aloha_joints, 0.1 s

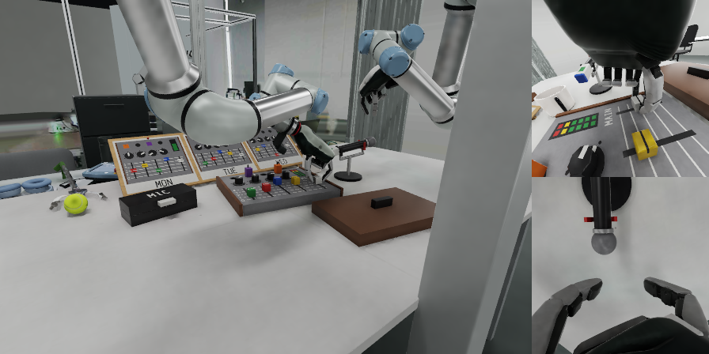R joints 42 -66 137 -304 -53 277, 428 -548 281, -8 -19 -98, 91 -41 0, 47, tips 29 100 208, 30 160 208, 11 102 144, -14 105 142, -31 108 141. L joints -27 -164 -66 29 134 147, 374 -186 56, 0 0 -100, -21 -98 0, 37, tips -30 96 212, -32 146 213, -14 98 148, 10 103 143, 26 109 141. Camera -361 557 398, 78 -54 -31, -57 -82 0
[-0.471, -2.864, -1.148, 0.511, 2.332, 2.564, 0.38, -0.030, 0.096, 0.212, -0.032, 0.146, 0.213, -0.014, 0.098, 0.148, 0.010, 0.103, 0.143, 0.026, 0.109, 0.141, 0.738, -1.145, 2.399, -5.314, -0.931, 4.843, 0.50, 0.029, 0.100, 0.208, 0.030, 0.160, 0.208, 0.011, 0.102, 0.144, -0.014, 0.105, 0.142, -0.031, 0.108, 0.141]

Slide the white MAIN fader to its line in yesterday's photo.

[-0.471, -2.863, -1.156, 0.511, 2.327, 2.569, 0.47, -0.030, 0.096, 0.212, -0.032, 0.146, 0.213, -0.014, 0.098, 0.148, 0.010, 0.103, 0.143, 0.026, 0.109, 0.141, 0.738, -1.145, 2.399, -5.314, -0.931, 4.843, 0.57, 0.029, 0.101, 0.207, 0.030, 0.160, 0.208, 0.011, 0.102, 0.144, -0.014, 0.105, 0.142, -0.031, 0.108, 0.141]
